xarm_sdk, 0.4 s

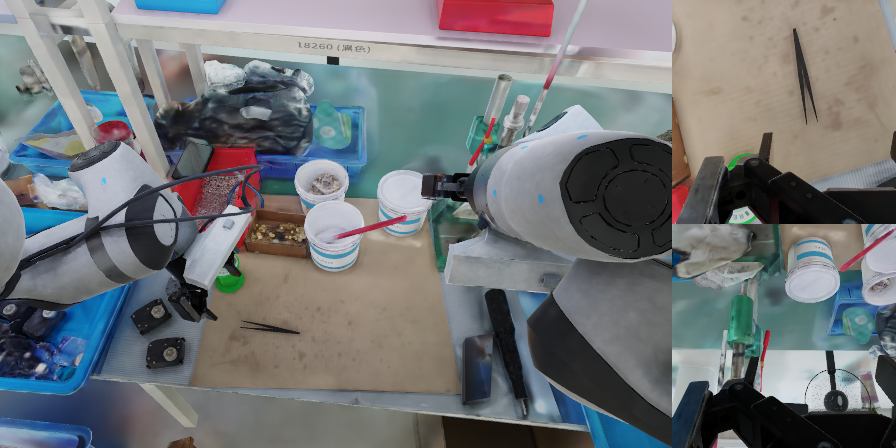R 463 -185 394, 70 -3 -71, 5 100 1, 88. L 427 203 136, -2 -29 -96, -95 30 -7, 88. Camera 53 -11 811, 63 2 -77, 3 -100 0
right.set_servo_cartesian([462.6, -184.9, 394.2, 179.6, 44.8, 176.6])
right.set_gripper_position(850)
left.set_servo_cartesian([427.5, 202.6, 135.5, -176.0, -16.2, -108.7])
left.set_gripper_position(847)

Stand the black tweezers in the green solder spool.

right.set_servo_cartesian([442.2, -182.2, 385.0, 179.6, 42.9, 178.6])
left.set_servo_cartesian([436.1, 184.8, 91.9, -179.1, -20.8, -99.9])
